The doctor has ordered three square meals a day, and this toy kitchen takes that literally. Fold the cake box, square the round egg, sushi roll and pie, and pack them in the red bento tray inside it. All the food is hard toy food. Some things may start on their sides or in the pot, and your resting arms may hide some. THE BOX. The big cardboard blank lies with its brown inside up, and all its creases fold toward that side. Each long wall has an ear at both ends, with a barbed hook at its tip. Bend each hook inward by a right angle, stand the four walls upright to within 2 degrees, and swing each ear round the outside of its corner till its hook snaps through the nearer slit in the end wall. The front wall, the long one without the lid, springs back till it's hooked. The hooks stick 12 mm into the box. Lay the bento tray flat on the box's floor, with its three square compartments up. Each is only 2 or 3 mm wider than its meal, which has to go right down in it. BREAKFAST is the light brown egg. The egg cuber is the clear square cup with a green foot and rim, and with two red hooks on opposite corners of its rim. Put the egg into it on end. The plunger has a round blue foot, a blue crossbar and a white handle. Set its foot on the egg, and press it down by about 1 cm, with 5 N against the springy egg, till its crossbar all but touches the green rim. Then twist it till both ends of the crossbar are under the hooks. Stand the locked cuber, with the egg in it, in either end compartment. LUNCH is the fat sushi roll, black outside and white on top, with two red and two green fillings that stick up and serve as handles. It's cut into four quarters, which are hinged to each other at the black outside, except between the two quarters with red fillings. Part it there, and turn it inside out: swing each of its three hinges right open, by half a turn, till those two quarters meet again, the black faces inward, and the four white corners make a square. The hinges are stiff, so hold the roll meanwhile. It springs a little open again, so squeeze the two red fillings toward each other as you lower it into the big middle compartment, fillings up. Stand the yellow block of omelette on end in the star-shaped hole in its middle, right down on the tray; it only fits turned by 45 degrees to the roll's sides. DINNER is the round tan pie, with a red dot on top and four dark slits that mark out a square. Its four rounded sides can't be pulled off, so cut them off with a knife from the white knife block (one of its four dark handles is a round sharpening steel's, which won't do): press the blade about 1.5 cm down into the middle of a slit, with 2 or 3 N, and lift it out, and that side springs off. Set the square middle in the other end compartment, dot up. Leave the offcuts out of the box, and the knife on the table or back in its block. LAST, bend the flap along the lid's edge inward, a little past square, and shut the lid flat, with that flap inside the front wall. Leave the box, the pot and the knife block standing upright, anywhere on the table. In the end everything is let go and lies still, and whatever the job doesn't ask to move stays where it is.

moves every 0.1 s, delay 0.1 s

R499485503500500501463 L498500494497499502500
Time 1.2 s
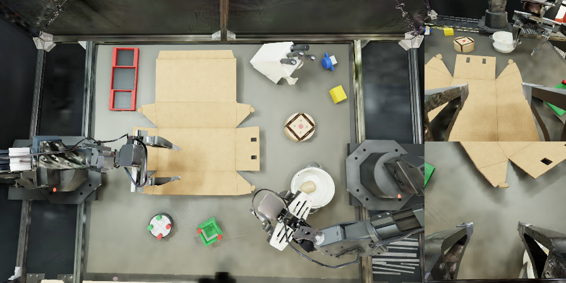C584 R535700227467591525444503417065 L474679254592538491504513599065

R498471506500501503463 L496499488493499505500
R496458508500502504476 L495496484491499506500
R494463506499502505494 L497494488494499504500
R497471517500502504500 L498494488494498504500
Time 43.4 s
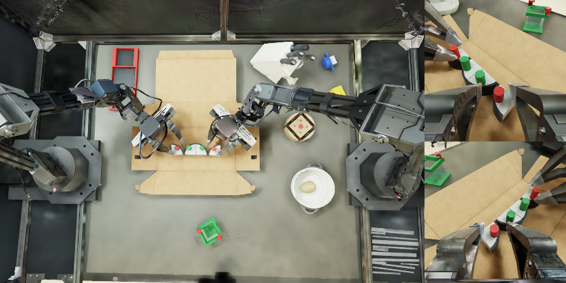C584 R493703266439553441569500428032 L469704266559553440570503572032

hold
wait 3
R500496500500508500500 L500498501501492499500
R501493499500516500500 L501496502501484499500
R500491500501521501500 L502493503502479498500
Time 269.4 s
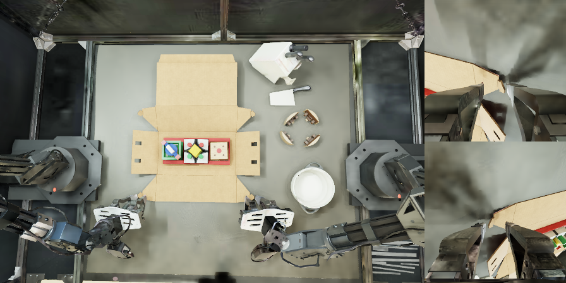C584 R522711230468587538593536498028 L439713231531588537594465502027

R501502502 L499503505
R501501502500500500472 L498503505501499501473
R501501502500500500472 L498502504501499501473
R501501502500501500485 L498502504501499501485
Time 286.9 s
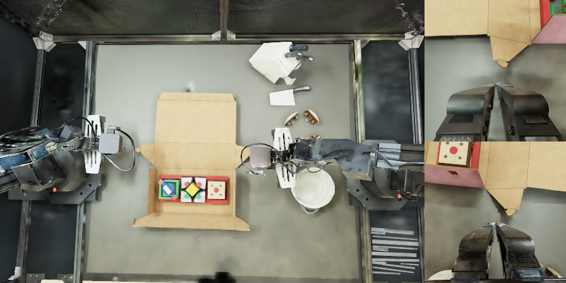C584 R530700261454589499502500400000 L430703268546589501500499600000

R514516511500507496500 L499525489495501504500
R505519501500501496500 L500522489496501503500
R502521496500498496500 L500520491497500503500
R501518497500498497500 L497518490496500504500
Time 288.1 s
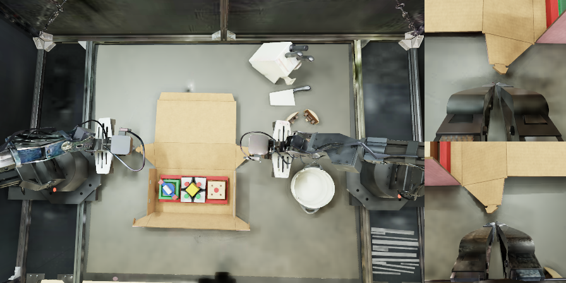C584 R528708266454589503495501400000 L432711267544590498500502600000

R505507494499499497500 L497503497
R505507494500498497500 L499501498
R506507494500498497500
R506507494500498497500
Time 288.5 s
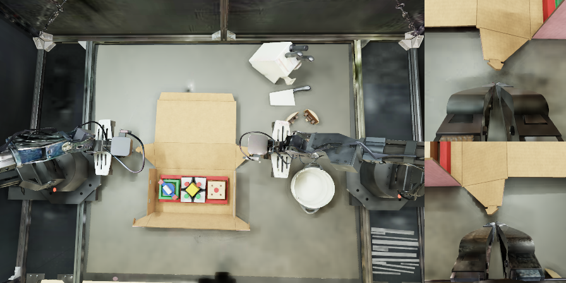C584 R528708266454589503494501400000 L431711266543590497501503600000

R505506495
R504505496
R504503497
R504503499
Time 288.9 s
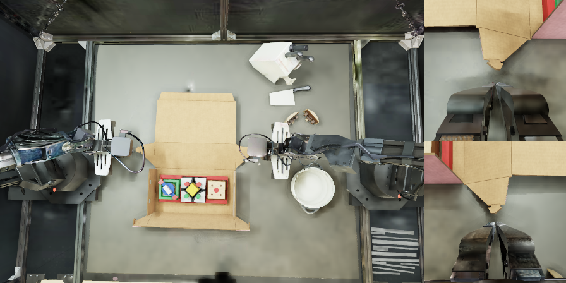C584 R529709264456590503495501400000 L431711266543590497501503600000

R503502499
hold
hold
hold
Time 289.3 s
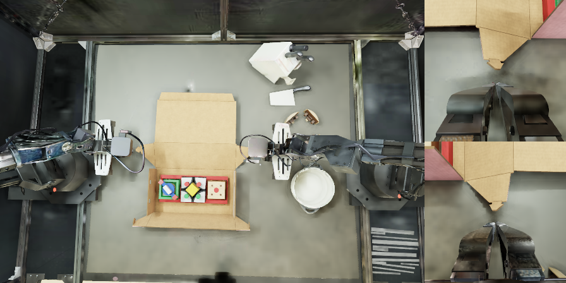C584 R530710264456590502496501400000 L431711266543590497501503600000

hold
R494499501 L509497502
R487498501 L518496503501499498500
R484495501 L520493504
R484492501 L518491504
R487486502500499502500 L513486504
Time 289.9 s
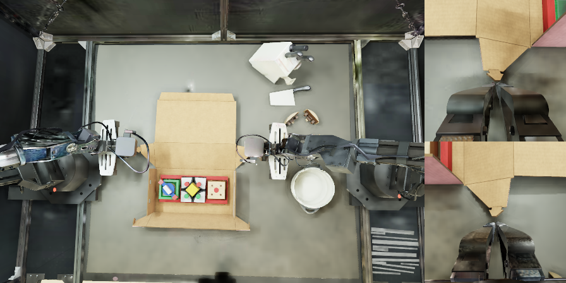C584 R527710264457590502496500400000 L435710266543590497500503600000

R489481502500499503500 L511482504502500497500
R490480503500500503500 L509482504502501497500
R489478504501501504500 L510482504501501497500
R490481504501501503500 L510485503
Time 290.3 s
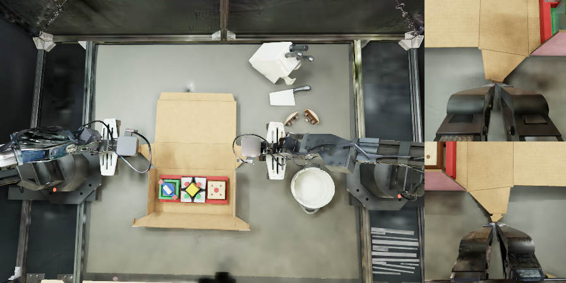C584 R525706264457590502496500400000 L437706266544590497501503600000

R488482502501500503500 L511485503
R488487501 L510491502501500499500
R488492501500500502500 L508496501
R490496501 L506501501501500500500
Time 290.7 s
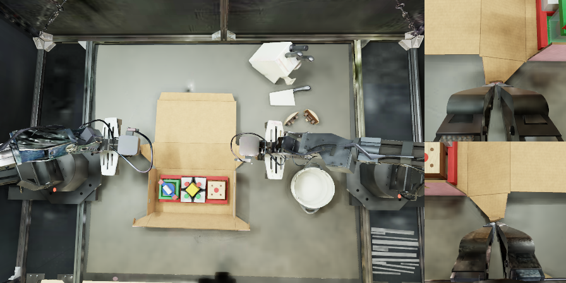C584 R523704265456590502496501400000 L438705266543590497501503600000

R490499501500500500500 L506502501500500501500
R491499501 L506501501
R493498501 L505499501
R494496501 L505497501
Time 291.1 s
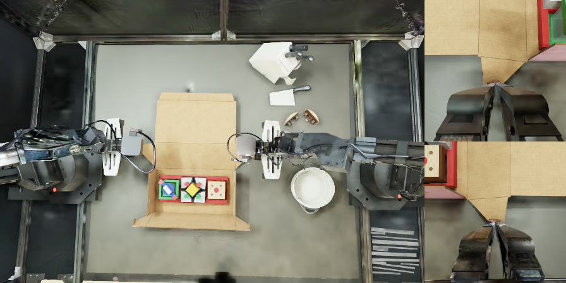C584 R522705265457590502496501400000 L439706265541591497500504600000

R494496501 L505496502
R495496501 L505497502
R495496501 L505496502
R496496501 L504497502
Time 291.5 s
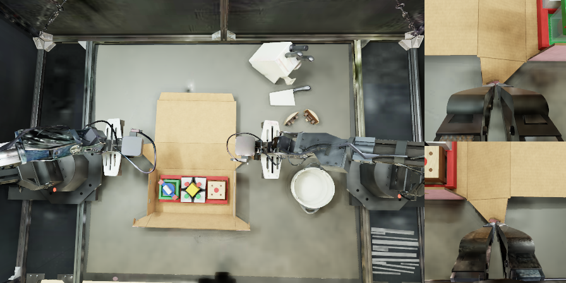C584 R521704265457590502497501400000 L439706266542591497501503600000

R497497501 L503498502
L502498501
hold
hold
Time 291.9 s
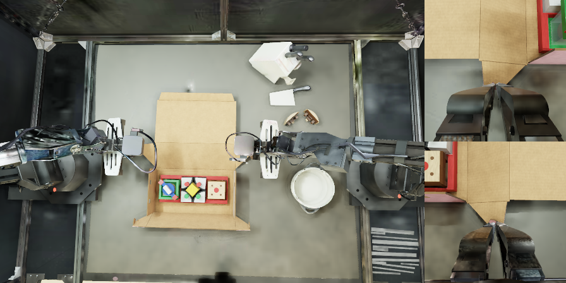C584 R521704265456590502497501400000 L440705266543590497500503600000

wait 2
R506484500499501501500 L494485501499499499500
R511468500498502502500 L489470502
R508475502491505502500 L490478504492495500500
R505493505484509500500 L496493505485492501500
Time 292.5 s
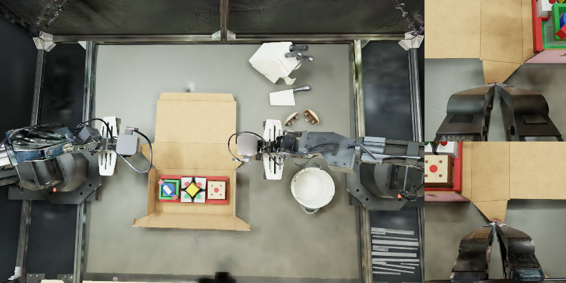C584 R523697264455589499496497400000 L438699266543590494500506600000

R500502508481512498500 L500502506481490502500
R498503507480512498500 L502503506479489502500
R497502505480511498536 L504502505479489501536
R497501506480511498536 L504501505479490502536
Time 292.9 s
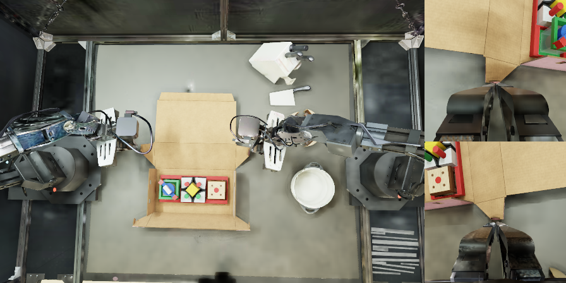C584 R523698266456589484482474405009 L438699268542588479488529595009

R497501507480511498526 L504501504480490502527
R497501506479511497507 L504501504480491502508
R497501506479511496500 L504501504480491503500
R497500506480510496500 L503500505480491503500
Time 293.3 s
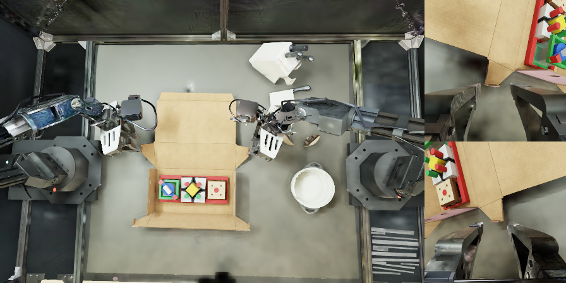C584 R521698268456584469469453417035 L440699270542583463476549584035

R497500505480510496500 L503500504480491504500
R497500506480510495500 L503500505480491504500
R497499506480509495500 L503500504479492505500
R498499506480508494500 L504499504480492505500
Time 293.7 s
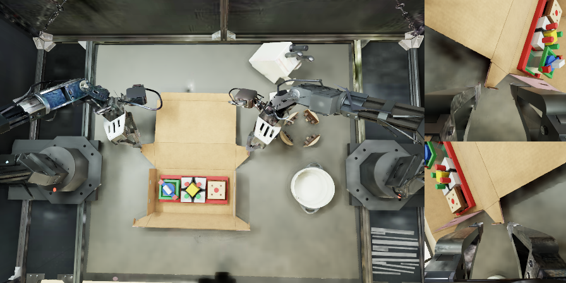C584 R520699270457578455456438435035 L441700271542575449465566567035

R497499506480508494500 L504499504480493506500
R497499506480508494500 L503499504480493506500
R497499505480508493500 L503500503479493507500
R498500505480508492500 L503500504479493507500
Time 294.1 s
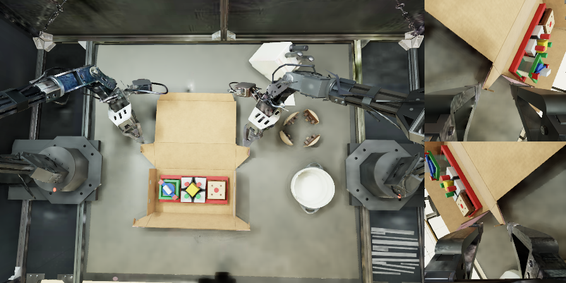C584 R519700272458569441444429457035 L442700273541565435453575546035

R499500504487505495500 L501500501486496504500
R500498502494502499500 L500498500493498501500
R500497502 L500497499
R500497500 L500497500
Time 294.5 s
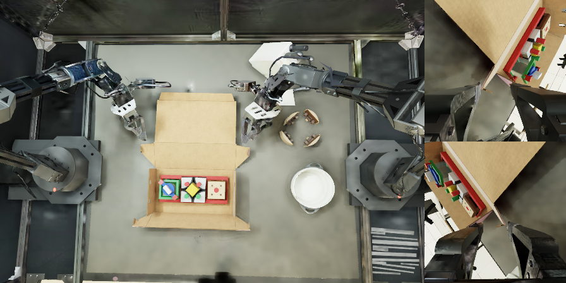C584 R519700273458564436439428467035 L443701274540559430449578536035

R501501499 L500500499
R502503500 L500502498
R503506500 L499505497
R503507499 L498506497
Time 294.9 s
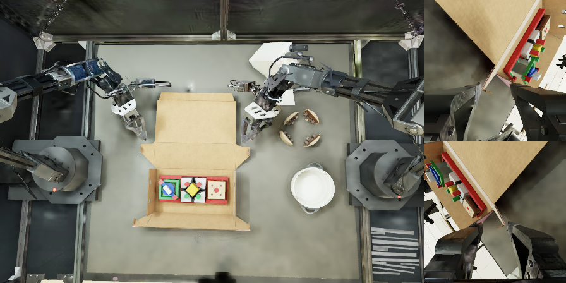C584 R519701273458564436440427467035 L443701274540558430448578535035

R503508498 L498506496
R504508498 L497505495
R504505497 L497504495
R505503499 L497502495
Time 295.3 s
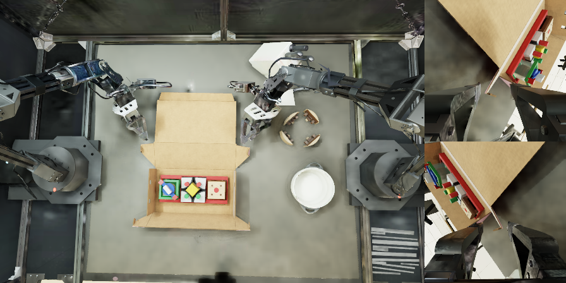C584 R519703273458564436440427467035 L443703274541559430449578536035

R504502499 L497500495
R504502499 L497500495
R503501498 L497500495
R503501498 L498500496
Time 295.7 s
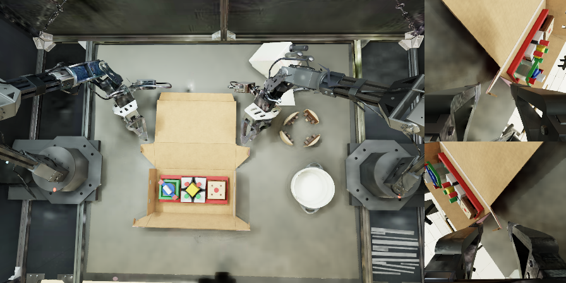C584 R519703273458564436440427467035 L443703274541558430449578535035

R503501499 L499499498
R502500499
hold
hold
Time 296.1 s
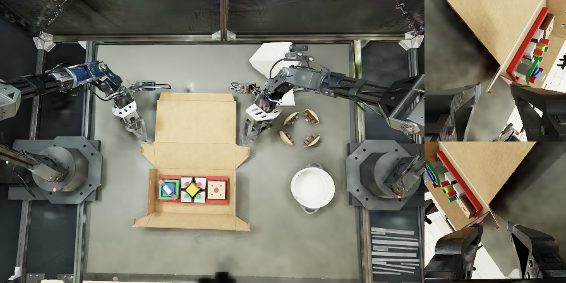C584 R520703272458564435439427468035 L442704273541558429448578534035

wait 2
R498502497 L502503496
R496506494 L504507493
R496506495 L504506494
R495507491 L505507492
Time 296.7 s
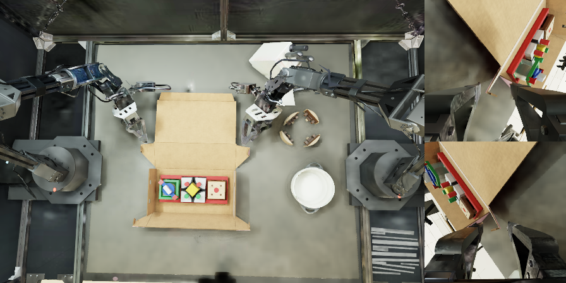C584 R519704272457564436440427468035 L443704272542558430449579534035

R495508490 L505508491
R496508490 L505508491
R497507492 L503506493
R497506493 L502505494
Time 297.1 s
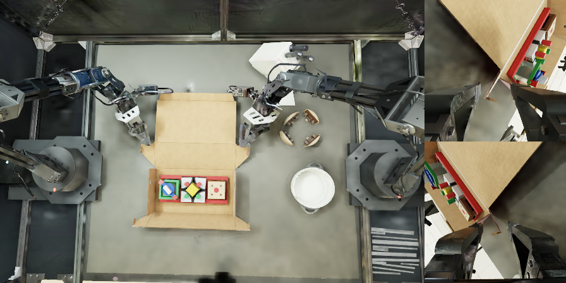C584 R518706270457564436440427468035 L445706270542558430449579535035

R497506494 L503506494
R497507492 L503507493
R497507492 L504506492
R497506493 L503505493
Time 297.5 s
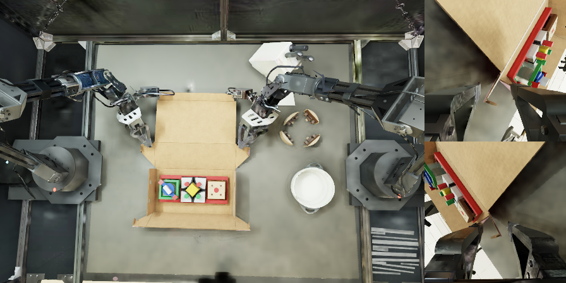C584 R517707269457564436440427468035 L445707269542558430449579535035

R498505494 L501504495
R499503495 L500503497
R500503496 L500503497
R499503497 L500503497
R500502497 L500503497
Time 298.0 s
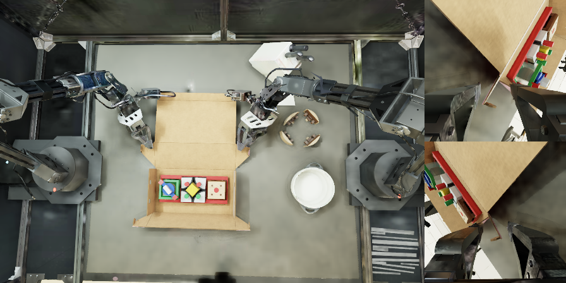C584 R516708268457564436440427468035 L446707268542558430449579535035

L500502498
L500501498
hold
hold
